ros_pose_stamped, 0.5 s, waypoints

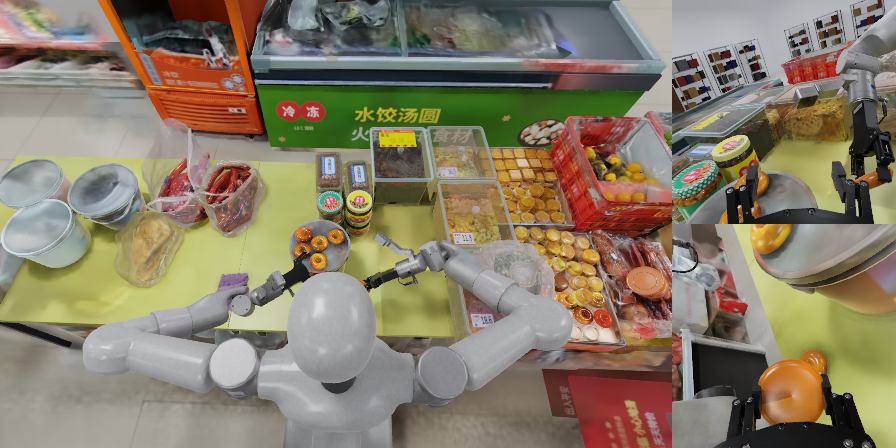R 327 -73 159, -19 83 -52, 68 -27 -68, 52. L 347 76 277, 56 -83 6, -80 -55 -24, 70. Camera -121 -10 1284, 52 3 -85, 4 -100 -1
right_pose: {position: {x: 0.3272, y: -0.0734, z: 0.1593}, orientation: {x: -0.790, y: -0.366, z: -0.102, w: 0.480}}
right_gripper: {position: 0.0518}
left_pose: {position: {x: 0.3475, y: 0.0764, z: 0.2769}, orientation: {x: 0.563, y: -0.394, z: 0.678, w: 0.263}}
left_gripper: {position: 0.0698}

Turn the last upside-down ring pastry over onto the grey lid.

right_pose: {position: {x: 0.3320, y: -0.0287, z: 0.2228}, orientation: {x: -0.733, y: -0.248, z: -0.037, w: 0.632}}
right_gripper: {position: 0.0108}
left_pose: {position: {x: 0.3134, y: 0.0507, z: 0.3045}, orientation: {x: 0.420, y: -0.331, z: 0.794, w: 0.290}}
left_gripper: {position: 0.0704}
